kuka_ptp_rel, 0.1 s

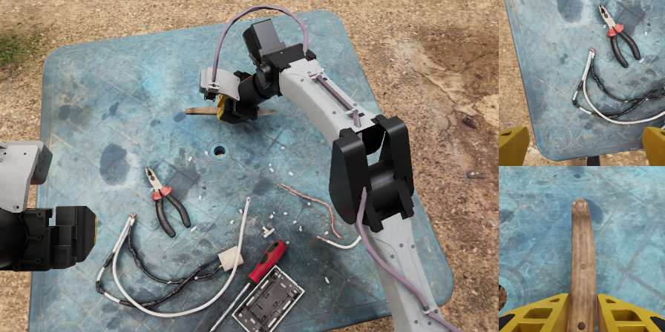R joints 12 152 136 -48 -34 -61, 563 -29 51, 23 63 -74, 97 -20 13, 17. L joints -7 75 89 -81 0 5, 269 221 280, 38 -4 -92, -18 -98 -3, 77. Camera 99 3 698, 44 -9 -90, -20 -98 0

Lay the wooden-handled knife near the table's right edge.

R: PTP_REL {A1 -1.12, A2 -4.91, A3 -9.64, A4 6.65, A5 2.00, A6 4.15}
R: GRIP(0.0)
L: PTP_REL {A1 -4.63, A2 2.22, A3 -0.74, A4 0.43, A5 -0.70, A6 -1.55}
L: GRIP(67.3)
